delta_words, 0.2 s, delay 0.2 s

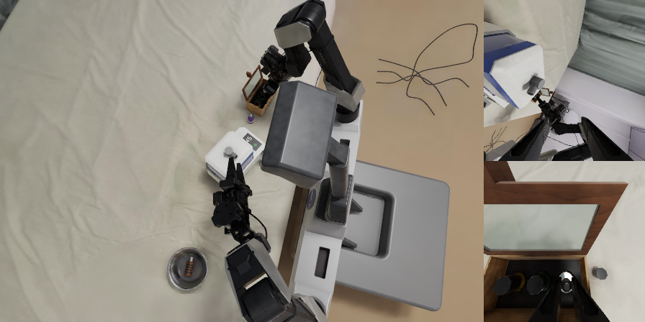R 102 985 612, -33 92 20, 51 -1 86, 12. L -19 769 225, -6 16 99, -41 -90 12, 42. Camera 1051, 0 96 29, 100 0 0

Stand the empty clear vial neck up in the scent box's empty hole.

R right 1 down 11 tipaway 0 close 11 L right 0 open 1
